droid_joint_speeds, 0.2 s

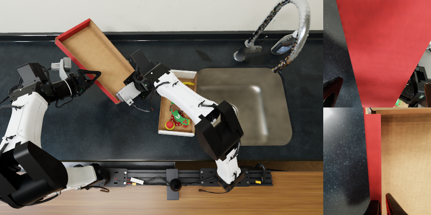R joints 41 123 100 -38 -23 -95, 356 138 95, 7 58 -81, 60 62 50, 8. L joints 26 93 65 -38 59 -2, 370 264 174, 54 -69 -47, -6 -59 80, 93. Camera 90 1 780, 26 1 -96, 0 -100 -1

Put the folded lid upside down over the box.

[0.00, 0.00, 0.00, 0.00, 0.00, 0.00, 1.00, 0.00, 0.01, 0.01, -0.01, 0.00, -0.01, 0.03]
